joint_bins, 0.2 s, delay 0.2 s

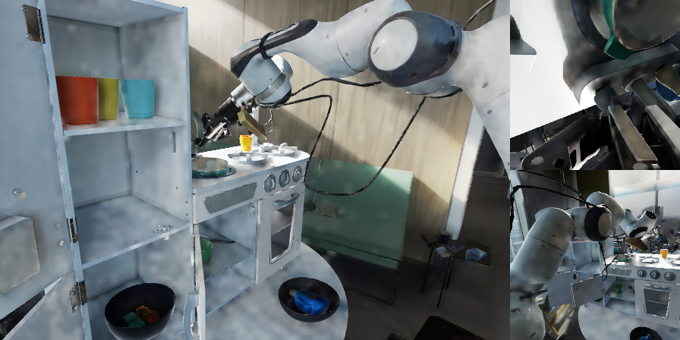R joints -15 36 10 -73 42 132 -37, 841 -2 509, 49 52 -70, -24 85 47, 15. Camera 56 490 677, 71 -66 -26, -67 -74 4

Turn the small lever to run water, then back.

128 130 128 131 128 127 127 46
